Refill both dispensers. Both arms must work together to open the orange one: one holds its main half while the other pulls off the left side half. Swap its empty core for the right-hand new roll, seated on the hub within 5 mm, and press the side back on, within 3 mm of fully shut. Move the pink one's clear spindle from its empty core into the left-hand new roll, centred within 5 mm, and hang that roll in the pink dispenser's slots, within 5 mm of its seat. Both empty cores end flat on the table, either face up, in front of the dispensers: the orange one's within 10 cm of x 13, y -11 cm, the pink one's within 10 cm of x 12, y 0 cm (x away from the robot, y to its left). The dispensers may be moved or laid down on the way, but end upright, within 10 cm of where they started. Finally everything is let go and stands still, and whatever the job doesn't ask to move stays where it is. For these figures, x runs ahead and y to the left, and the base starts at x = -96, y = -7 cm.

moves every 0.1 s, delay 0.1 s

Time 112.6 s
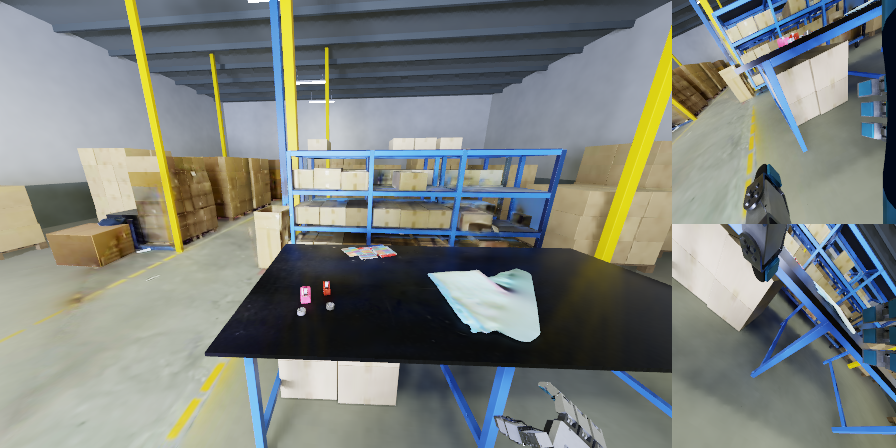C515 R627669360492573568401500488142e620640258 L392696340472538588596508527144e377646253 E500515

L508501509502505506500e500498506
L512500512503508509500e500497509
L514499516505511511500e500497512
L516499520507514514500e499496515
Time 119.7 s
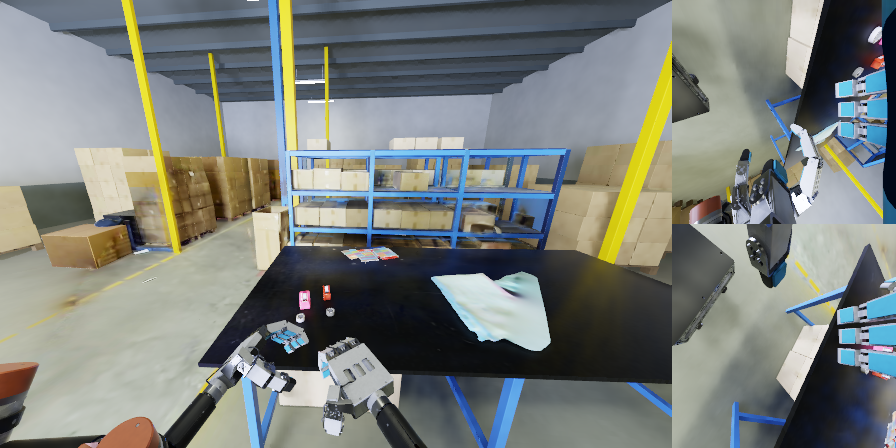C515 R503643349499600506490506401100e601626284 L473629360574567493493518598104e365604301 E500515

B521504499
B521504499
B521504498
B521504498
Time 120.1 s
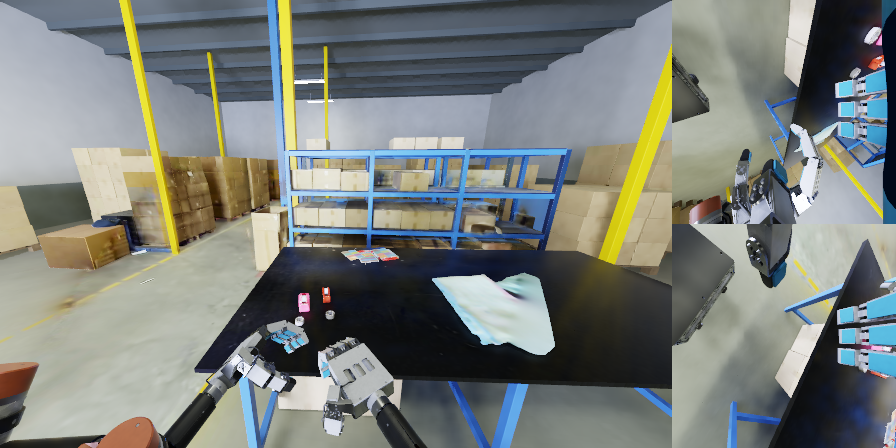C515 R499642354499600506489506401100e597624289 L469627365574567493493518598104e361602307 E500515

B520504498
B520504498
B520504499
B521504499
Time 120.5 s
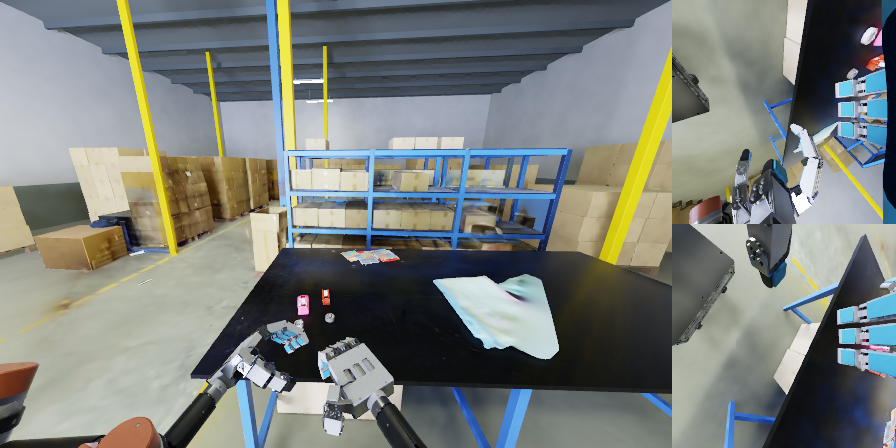C515 R502643350499600506490506401100e600625286 L472628360574567494492518598104e364604301 E500515

B521504498
B521504498
B521503498
B521503498
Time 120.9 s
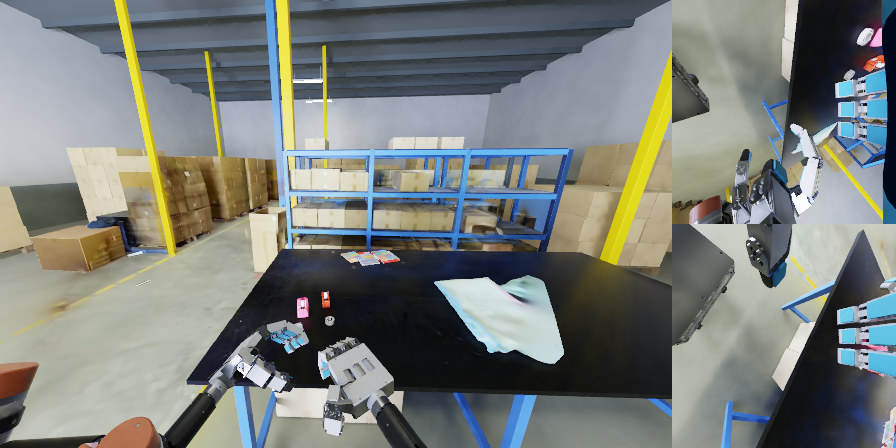C515 R506643353499600506490506401100e604625289 L477628364574567493493518598104e368603305 E500515

B521503499
B521504499
B521504498
B521504498
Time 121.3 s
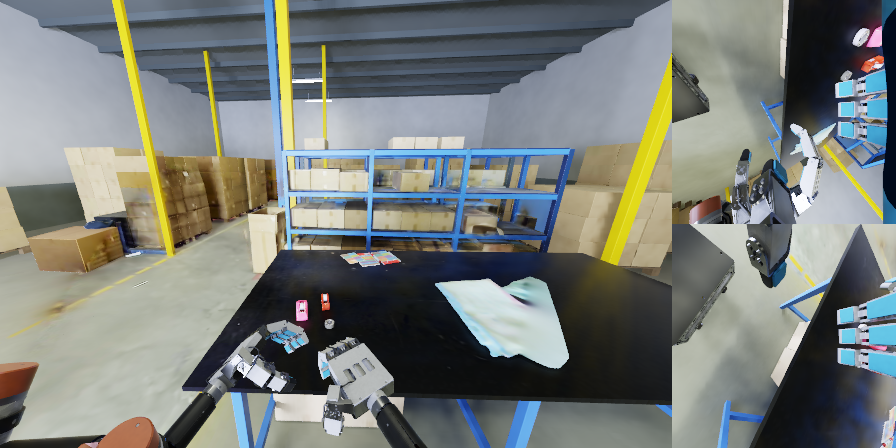C515 R501643351499600506490506401100e599625286 L471628361574567494493518598104e363603302 E500515

B521504498
B521504498
B520504498
B520504498
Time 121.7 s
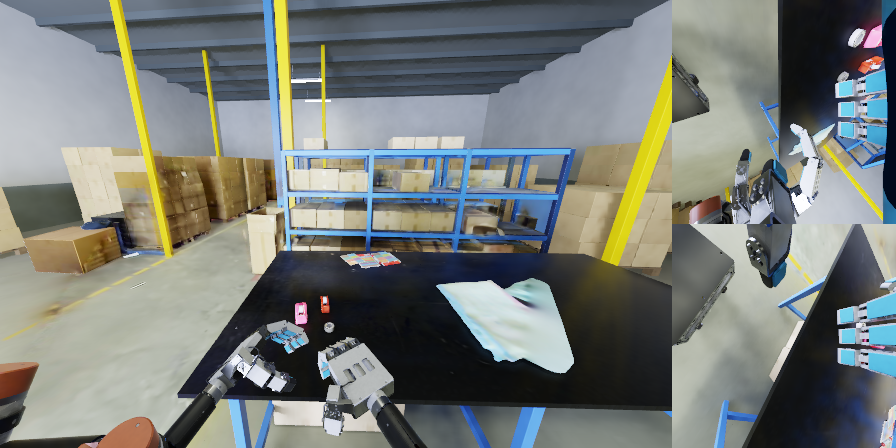C515 R500643346499600506490506401100e598625281 L471628357574567493493518598104e362603299 E500515

B520504499
B521504499
B521504498
B521504498
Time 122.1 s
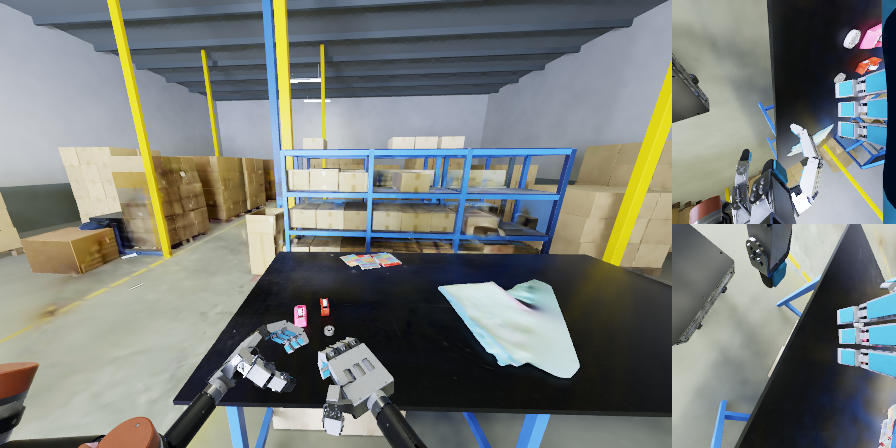C515 R500643351499600506490506401100e598626286 L470628361574567494492518598104e362604302 E500515

B521504498
B521503498
B521503499
B521503499
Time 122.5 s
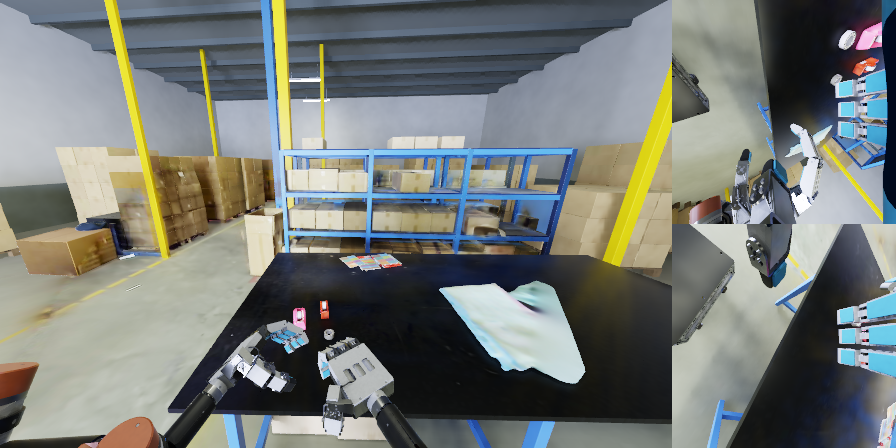C515 R498643356499600506489506401100e596626290 L469629367574567493494518598104e360604309 E500515

B521504498
B521504498
B521504498
B521504498
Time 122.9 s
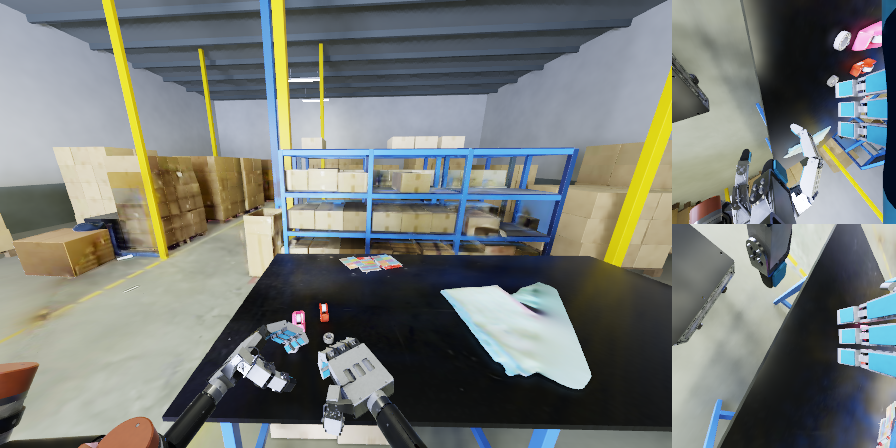C515 R504644351499600506490506401100e601626286 L474629361574567493493518598104e365604303 E500515

B520504498
B520504498
B520504499
B521504499
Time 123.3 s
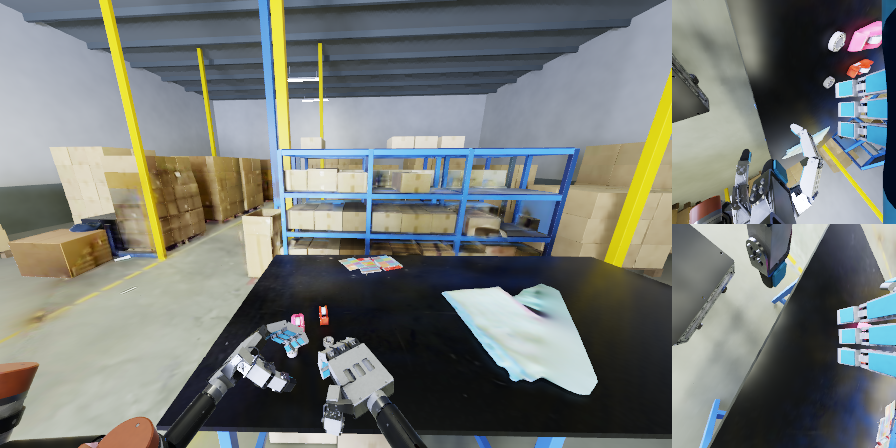C515 R501640350499600506489506401100e598623285 L471626361574567493494518598104e362601303 E500515

B521504499
B521504498
B521504498
B521504498
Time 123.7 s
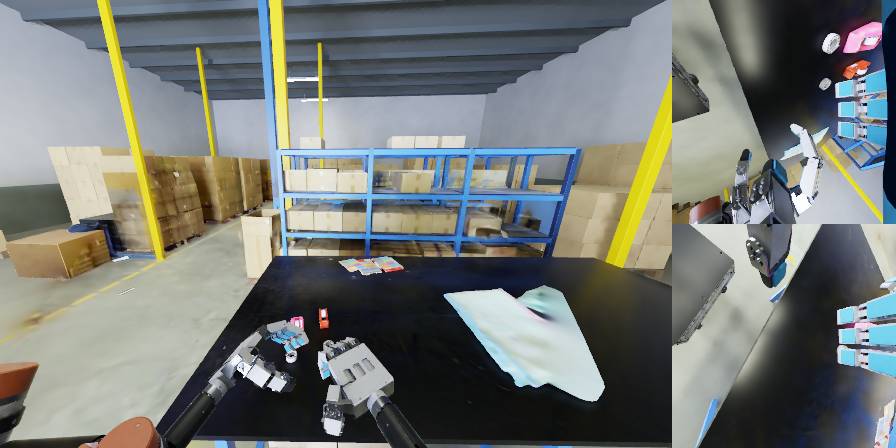C515 R501641352499600506489506401100e598623287 L471626363574567493494518598104e363601305 E500515

B521503498
B521503498
B521503499
B521504498
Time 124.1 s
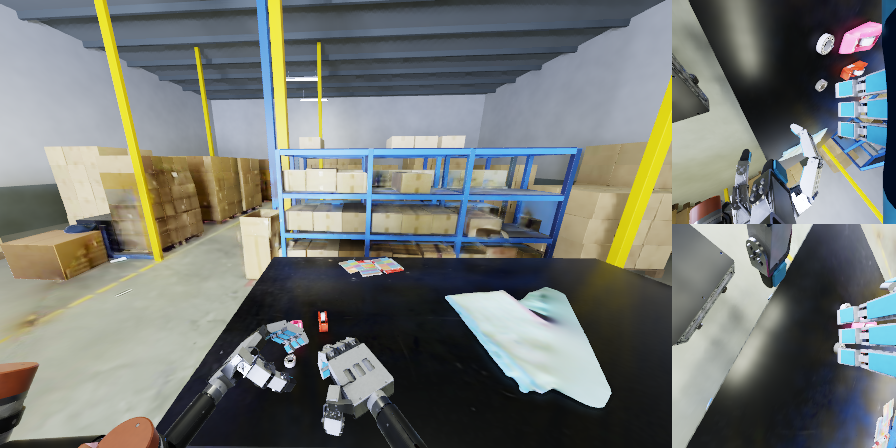C514 R501640353499600506489506401100e598622287 L471625363574567493493518598104e362601306 E500515

B520504498
B520504499
B520504498
B521504498
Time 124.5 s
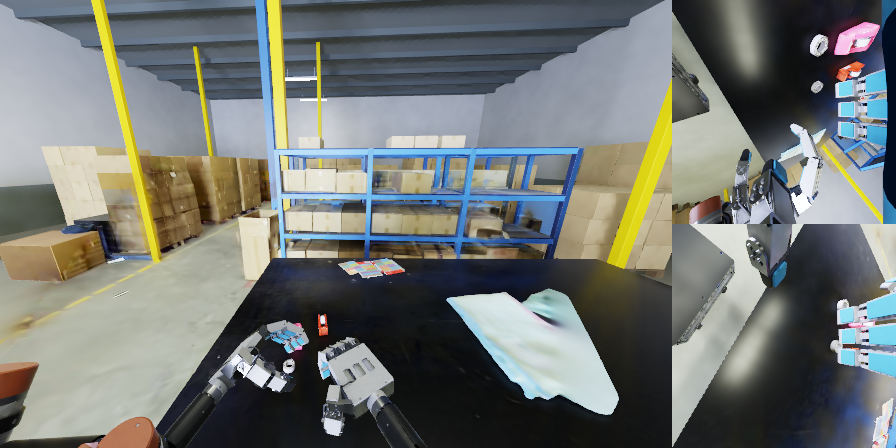C515 R496639351499600506490506401100e594621287 L466624362574567494493518598104e359599303 E500515

B521504498
B521504498
B521504499
B521504498
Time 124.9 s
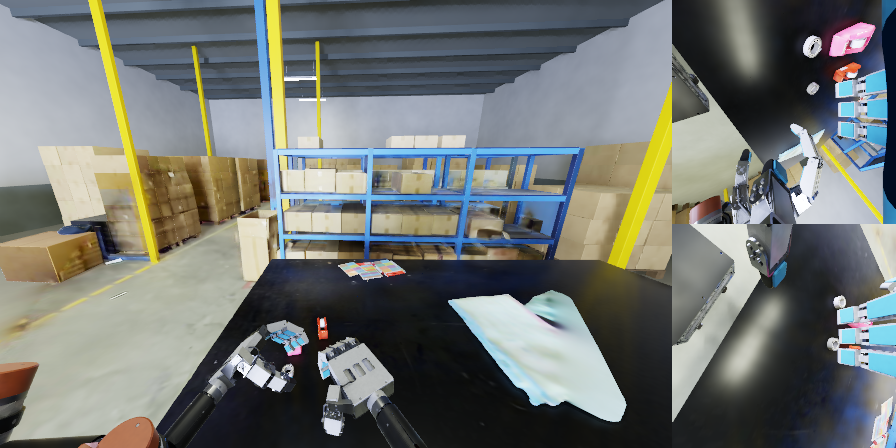C515 R500642357499600506491506401100e598625293 L470627367574567494492518598104e362603308 E500515

B521504498
B521504498
B521504499
B521504499
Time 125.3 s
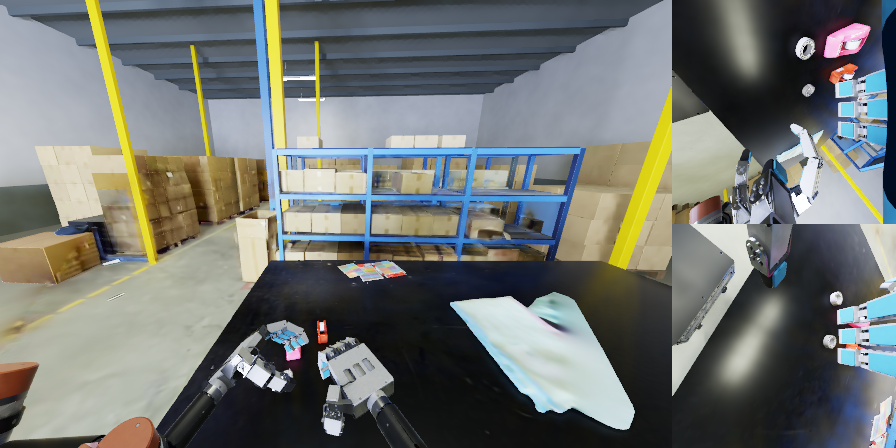C515 R501640354499600506489506401100e598623288 L471626364574567493493518598104e363601307 E500515

B520504499
B520504498
B520504498
B521503498
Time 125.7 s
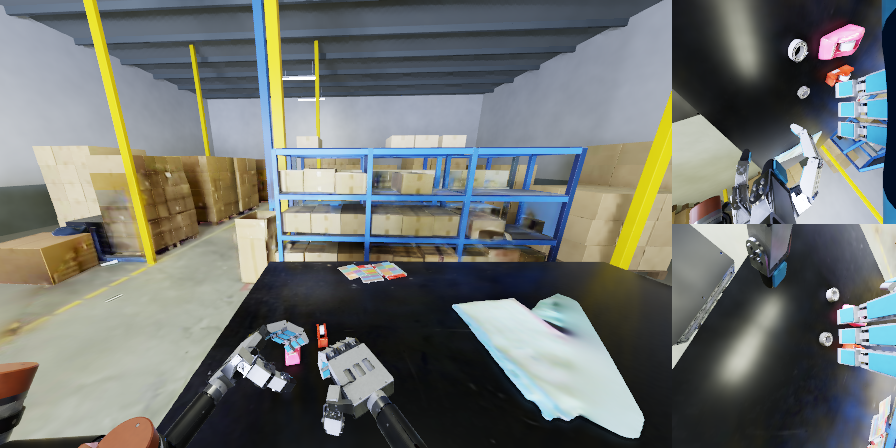C515 R501643352499600506489506401100e598625286 L471628362574567493493518598104e363603304 E500515

B521503498
B521503498
B521504498
B521504498
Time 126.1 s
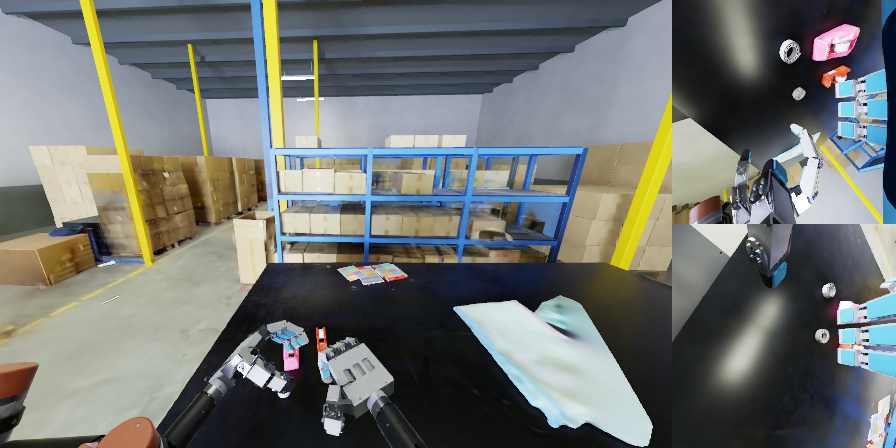C516 R501643352499600506490506401100e598626287 L471629362574567493493518598104e363604304 E500515

B521504499
B521504499
B521504499
B521504498
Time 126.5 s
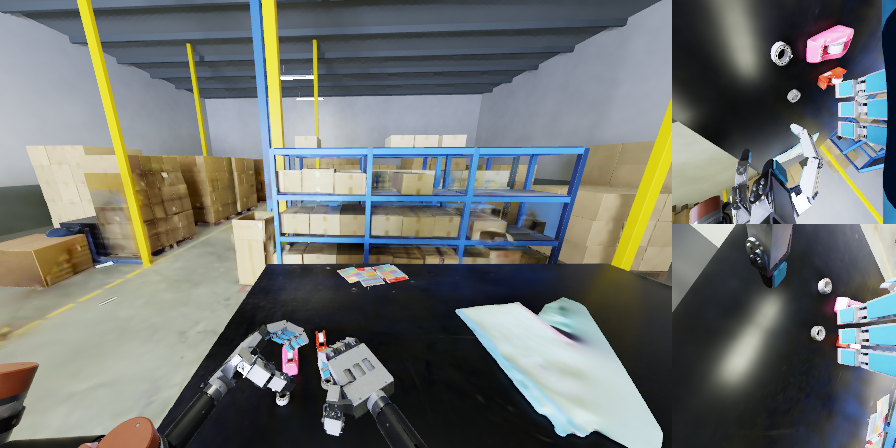C515 R500643352499600506490506401100e598625287 L471628362574567493493518598104e362603304 E500515

B520504498
B520504498
B520504498
B521504498
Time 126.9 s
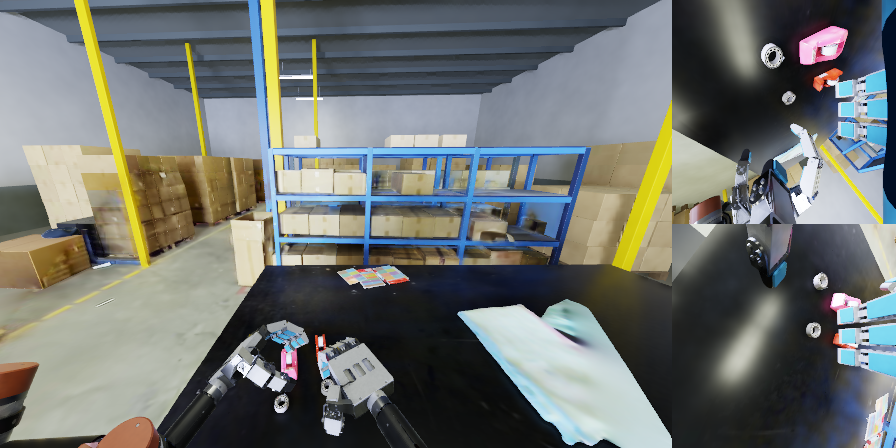C515 R502640346499600506489506401100e599623281 L472625357574567493494518598104e363601300 E500515

B521504499
B521504499
B521504498
B521504498
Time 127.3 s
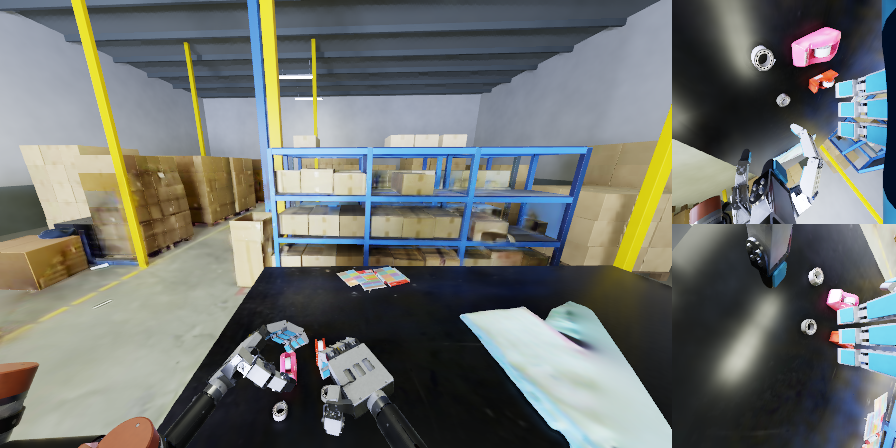C515 R499644351499600506490506401100e597626286 L469629361574567493493518598104e361604303 E500515

B521504498
B521504498
B521504499
B521503499
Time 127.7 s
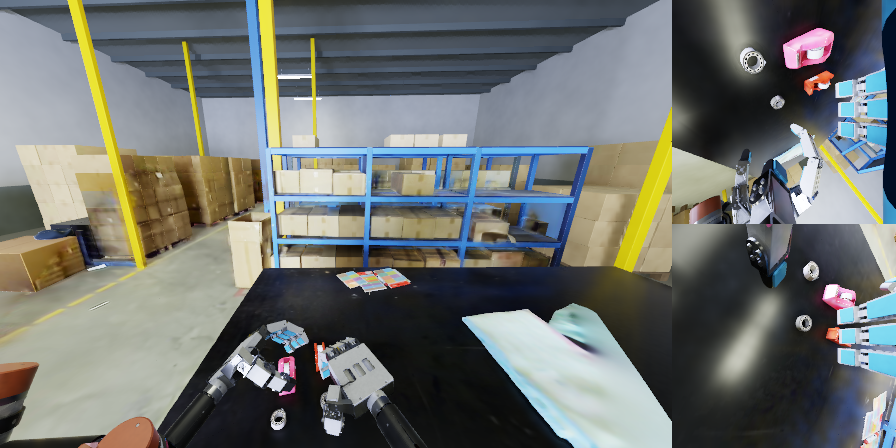C515 R495640354499600506490506401100e593622289 L465625364574567493493518598104e357600306 E500515

B520503499
B520503498
B520504498
B521504498
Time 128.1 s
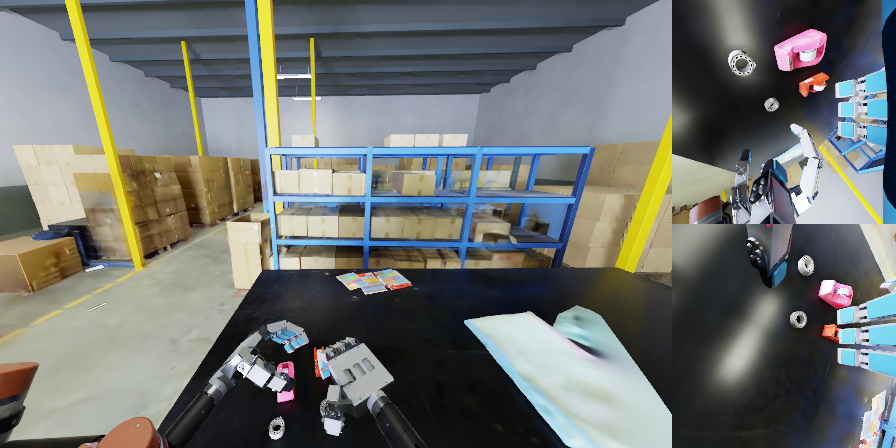C515 R499639350499600506490506401100e597621285 L470624360574567493493518598104e361599302 E500515

B521504498
B521504498
B521504498
B521504499
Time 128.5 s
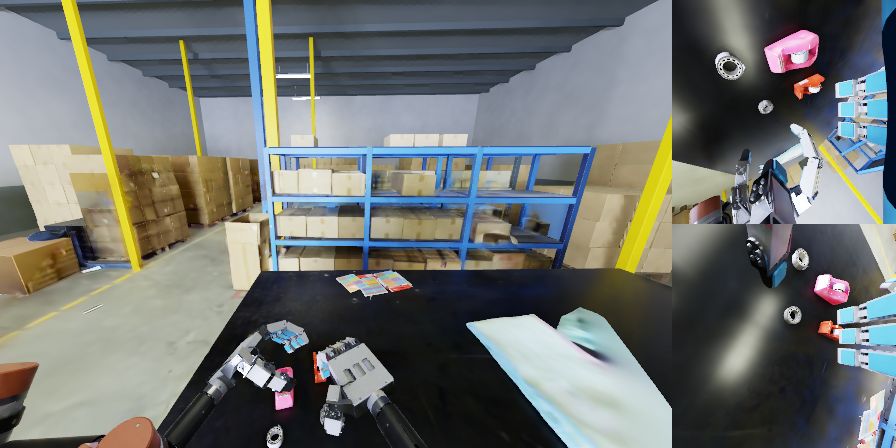C515 R504639348499600506490506401100e602621284 L474624359574567494493518598104e366599300 E500515

B521504499
B521504498
B521504498
B520504498
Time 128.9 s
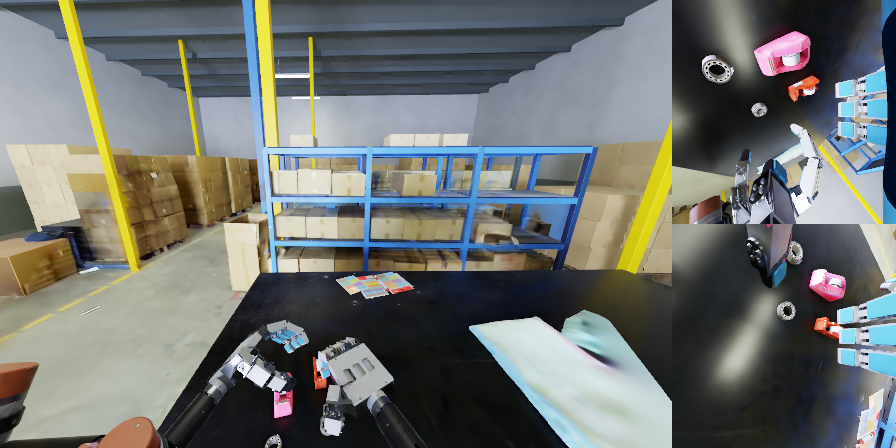C515 R499642350499600506490506401100e597624285 L470627361574567493493518598104e361602302 E500515

B520504498
B520504499
B521504499
B521504498
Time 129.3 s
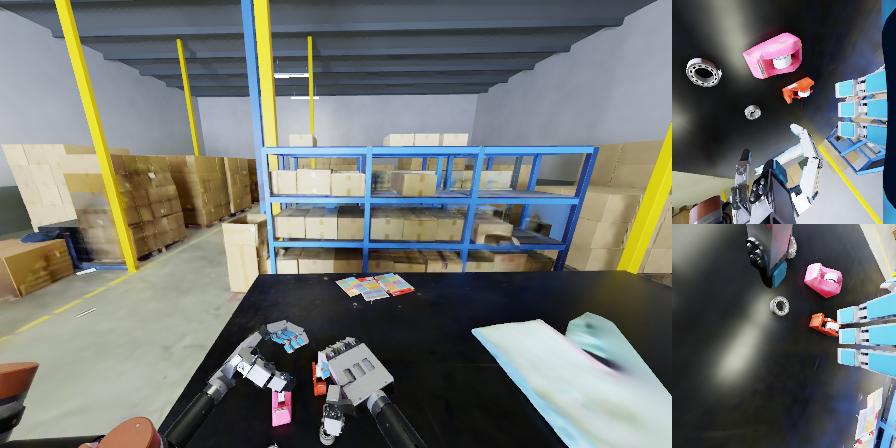C516 R500642351499600506489506401100e597624285 L470627362574567493494518598104e362602304 E500515

B521504498
B521504498
B521504498
B521504498
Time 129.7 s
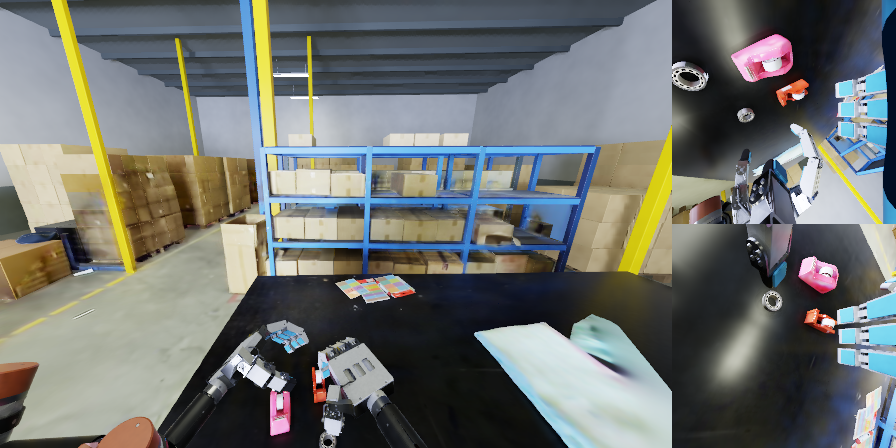C515 R498644355499600506490506401100e596627290 L468630365574567493493518598104e360605306 E500515

B521504499
B521504499
B520503498
B520503498
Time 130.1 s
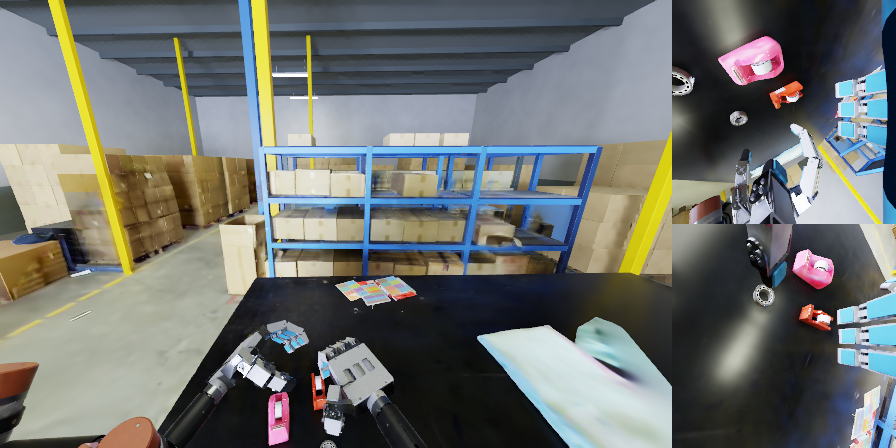C515 R503643354499600506490506401100e601626289 L474628365574567493493518598104e365604306 E500515

B520504498
B521504498
B521504499
B521504499
